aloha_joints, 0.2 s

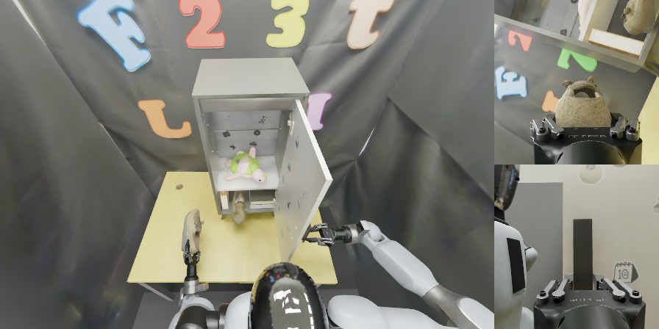R joints -23 -3 -29 114 94 18 -76, 278 -157 498, -7 98 17, 100 7 0, 30. L joints 108 -64 -29 -97 48 -7 -54, 383 363 185, 94 7 33, 33 -34 -88, 79. Camera -40 72 1266, 67 -1 -74, -1 -100 0
[1.887, -1.114, -0.510, -1.691, 0.831, -0.124, -0.937, 0.77, -0.407, -0.047, -0.509, 1.987, 1.640, 0.319, -1.326, 0.30]

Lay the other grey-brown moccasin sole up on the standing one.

[1.896, -1.104, -0.501, -1.713, 0.962, -0.015, -0.952, 0.37, -0.406, -0.048, -0.508, 1.982, 1.642, 0.319, -1.318, 0.00]
